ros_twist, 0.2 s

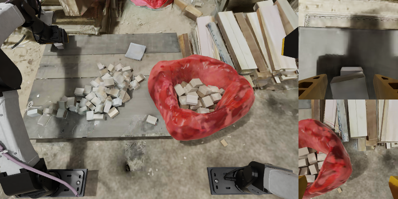R 276 -352 307, 49 1 -87, 1 -100 -1, 94. L 582 414 31, 42 4 -91, 9 -100 0, 53. Camera 52 0 548, 40 -1 -91, -1 -100 1

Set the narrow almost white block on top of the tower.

right_twist: {linear: {x: 0.000, y: 0.000, z: 0.000}, angular: {x: 0.00, y: 0.00, z: 0.00}}
right_gripper: {position: 0.094}
left_twist: {linear: {x: -0.088, y: -0.006, z: 0.094}, angular: {x: 0.00, y: 0.01, z: -0.14}}
left_gripper: {position: 0.052}
